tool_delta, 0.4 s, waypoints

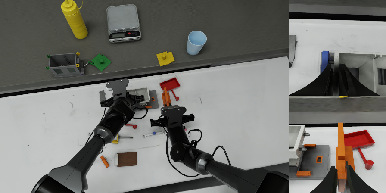R 92 704 246, -12 51 85, 99 0 14, 8. L -87 702 291, -8 82 57, 99 0 15, 6. Camera 794, 0 92 38, 100 0 0

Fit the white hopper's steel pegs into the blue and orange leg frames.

R500500500500500500492 L501492501500500500494
